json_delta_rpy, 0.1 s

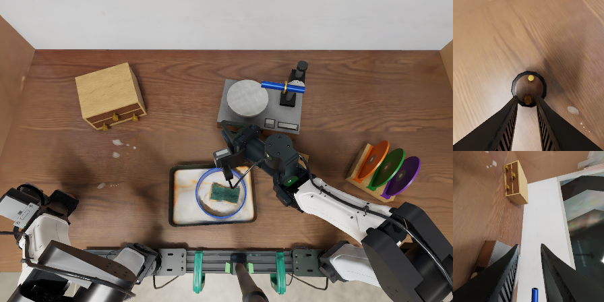R 339 41 191, 67 72 -20, 26 3 97, 33. L 149 522 65, 28 47 -84, 87 -50 0, 28. Camera 64 35 786, 34 0 -94, 0 -100 0

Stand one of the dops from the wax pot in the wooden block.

{"right": {"grip": 0.37}, "left": {"position": {"x": -0.1, "y": 0.6, "z": -0.3}, "grip": 0.31}}
